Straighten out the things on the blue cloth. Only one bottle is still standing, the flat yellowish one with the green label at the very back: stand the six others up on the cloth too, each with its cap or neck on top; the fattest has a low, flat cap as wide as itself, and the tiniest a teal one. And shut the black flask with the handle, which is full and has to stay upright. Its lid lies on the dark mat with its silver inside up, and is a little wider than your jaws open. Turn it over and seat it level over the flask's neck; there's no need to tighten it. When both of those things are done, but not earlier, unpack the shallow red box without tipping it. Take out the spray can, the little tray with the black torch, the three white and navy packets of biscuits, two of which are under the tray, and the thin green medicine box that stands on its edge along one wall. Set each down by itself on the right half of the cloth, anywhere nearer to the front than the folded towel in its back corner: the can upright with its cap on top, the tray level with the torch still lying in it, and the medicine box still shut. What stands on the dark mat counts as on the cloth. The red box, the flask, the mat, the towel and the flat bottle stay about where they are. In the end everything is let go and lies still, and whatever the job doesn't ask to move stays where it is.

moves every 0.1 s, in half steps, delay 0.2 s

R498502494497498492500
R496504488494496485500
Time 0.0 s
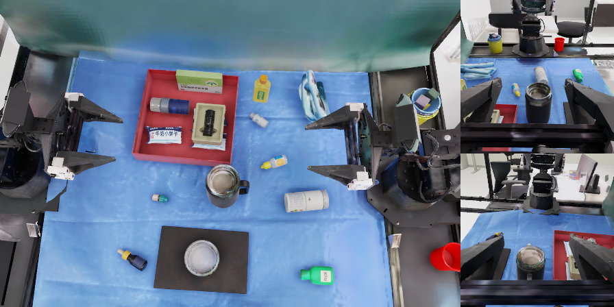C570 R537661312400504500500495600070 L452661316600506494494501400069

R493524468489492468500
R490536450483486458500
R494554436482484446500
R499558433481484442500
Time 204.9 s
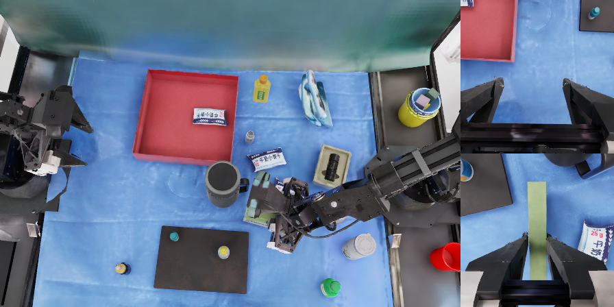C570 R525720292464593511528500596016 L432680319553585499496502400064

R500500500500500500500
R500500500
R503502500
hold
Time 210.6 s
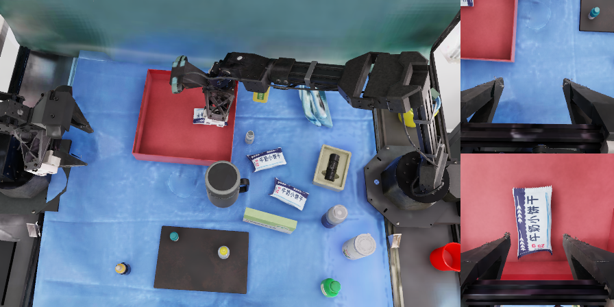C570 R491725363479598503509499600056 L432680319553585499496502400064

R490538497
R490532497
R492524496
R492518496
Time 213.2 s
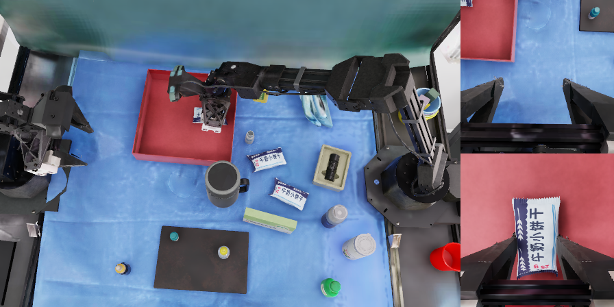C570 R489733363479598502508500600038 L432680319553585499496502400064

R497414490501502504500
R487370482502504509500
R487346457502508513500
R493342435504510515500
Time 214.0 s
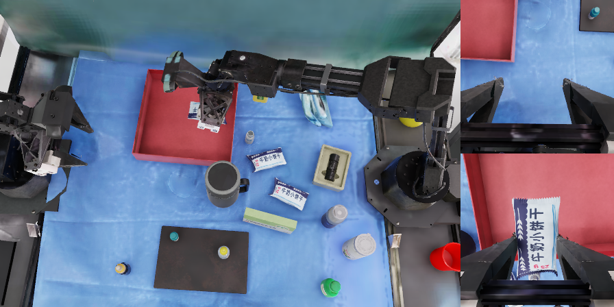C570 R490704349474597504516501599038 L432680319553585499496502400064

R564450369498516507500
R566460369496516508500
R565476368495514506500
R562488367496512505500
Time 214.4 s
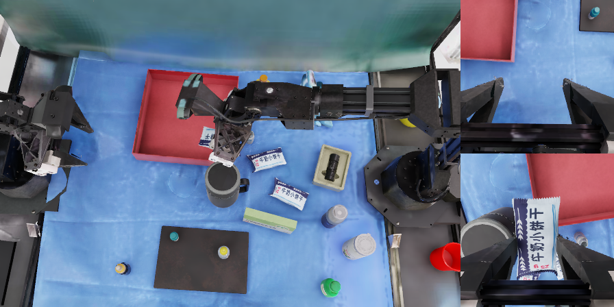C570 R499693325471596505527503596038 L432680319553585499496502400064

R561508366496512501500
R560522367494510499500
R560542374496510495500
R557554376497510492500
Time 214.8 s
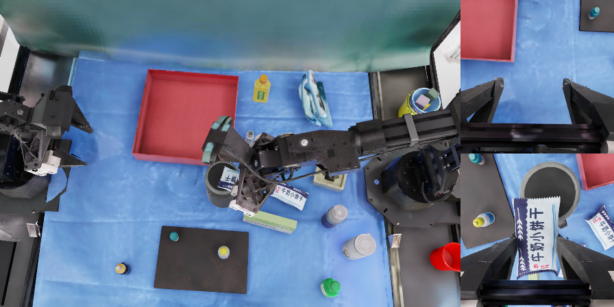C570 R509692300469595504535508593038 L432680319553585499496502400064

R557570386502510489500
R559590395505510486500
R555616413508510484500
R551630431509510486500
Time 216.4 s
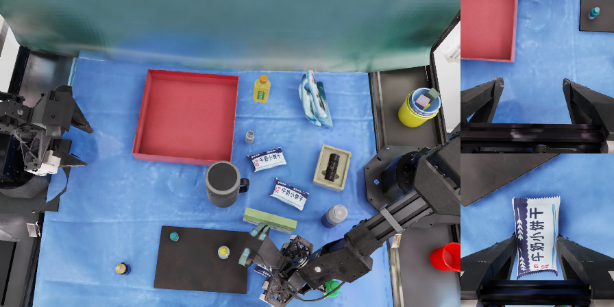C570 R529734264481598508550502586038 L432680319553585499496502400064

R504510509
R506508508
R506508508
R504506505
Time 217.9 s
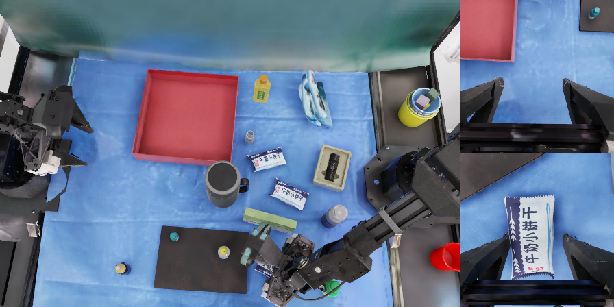C570 R531735266484598512551498586056 L432680319553585499496502400064

R521362537492480506500
R531368564492474506500
R541382587494470509500
R550392595494470512500
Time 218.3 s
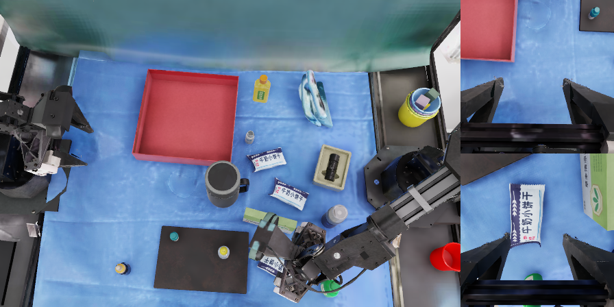C570 R535717270483598509541499591056 L432680319553585499496502400064

R554400597495470516500
R554402597495472519500
R554404597497476525500
R554406597499480531500
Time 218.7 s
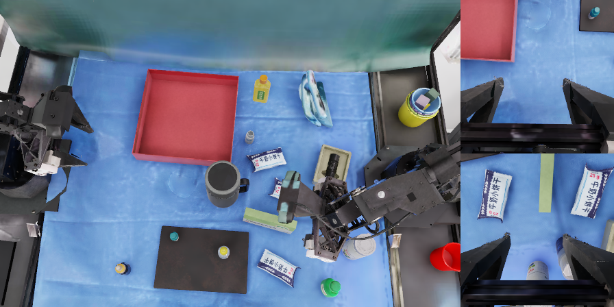C570 R544698286475597503521503598056 L432680319553585499496502400064

R555416592504484535500
R552424586507488535500
R546448568509492531500
R541466554509496526500
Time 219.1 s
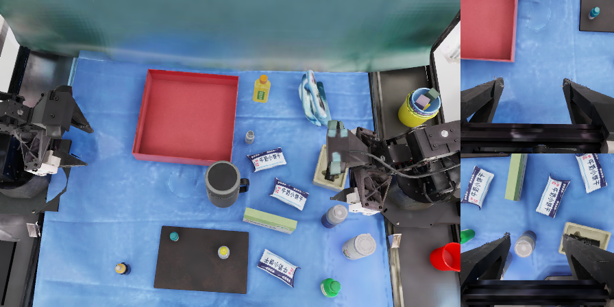C570 R554682303458591499506504600056 L432680319553585499496502400064

R526490531508498517500
R512504516504500509500
R501506504
R494500502
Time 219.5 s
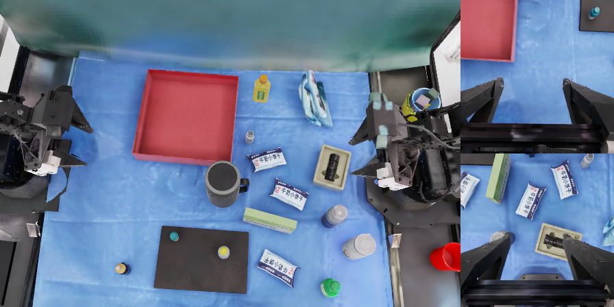C570 R562677313445584503503499600056 L432680319553585499496502400064

R493498500
R493496500
R493496500
R493496500
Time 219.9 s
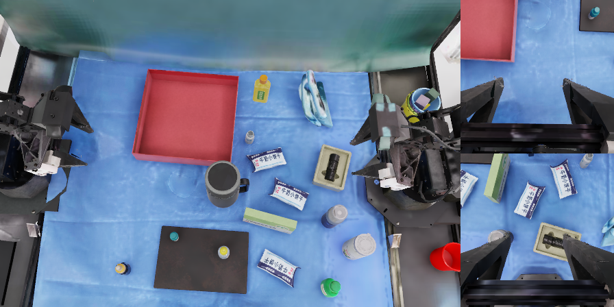C570 R563678313444583503503498600056 L432680319553585499496502400064

R493496500
R494498499
R496496501
R497496500
R497494500
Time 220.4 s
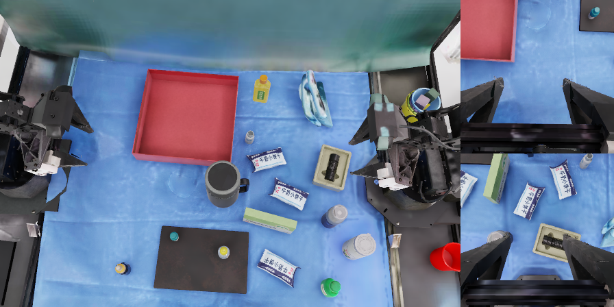C570 R562678313445583503503498600056 L432680319553585499496502400064

R497494500
R499494498
hold
hold
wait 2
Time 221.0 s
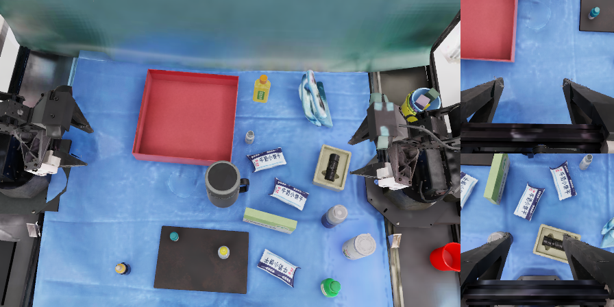C570 R562678313444583503503498600056 L432680319553585499496502400064

hold
hold
hold
hold
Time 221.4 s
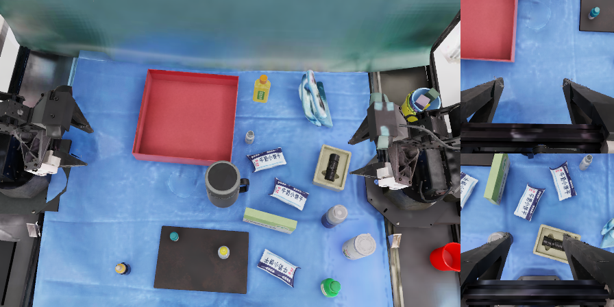C570 R562678313444583503503498600056 L432680319553585499496502400064

hold
hold
hold
hold
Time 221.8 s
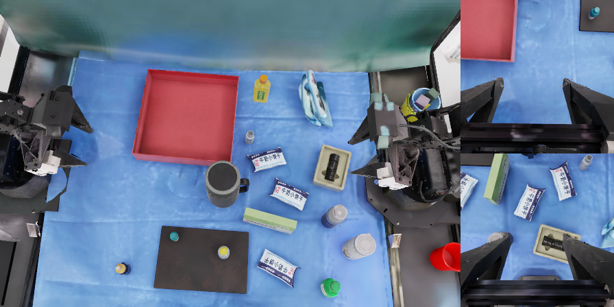C570 R562678313444583503503498600056 L432680319553585499496502400064

hold
hold
hold
hold
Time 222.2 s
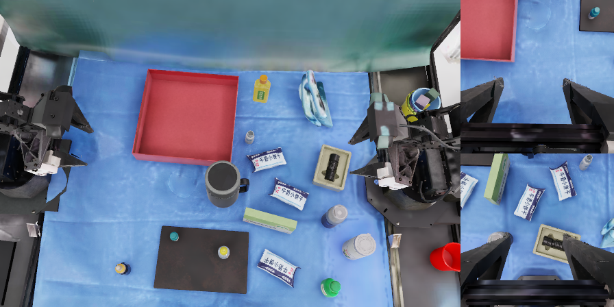C570 R562678313444583503503498600056 L432680319553585499496502400064

done
